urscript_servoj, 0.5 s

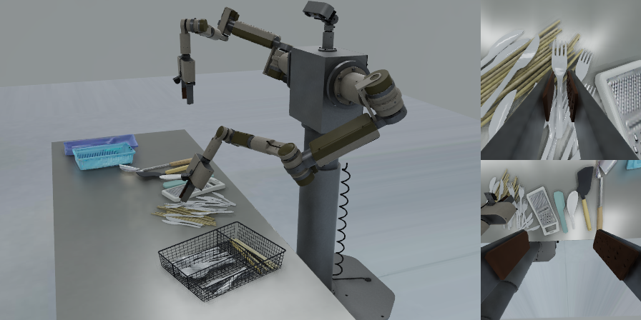R joints 22 36 -106 -72 -104 -124, 426 -388 382, -1 -1 -100, -4 -100 1, 84. L joints 34 110 -56 -28 72 -86, 520 -132 51, 50 -10 -86, -1 -99 11, 15. Camera 952 1671 878, -33 -88 -34, -94 35 0
servoj([0.3917, 0.6357, -1.8481, -1.2553, -1.8206, -2.1583]) # right
rq_move(0) # right
servoj([0.5875, 1.9280, -0.9737, -0.4829, 1.2637, -1.5093]) # left
rq_move(209) # left

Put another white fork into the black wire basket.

servoj([0.6255, 1.9440, -0.9217, -0.4498, 1.2292, -1.5080]) # left
rq_move(213) # left
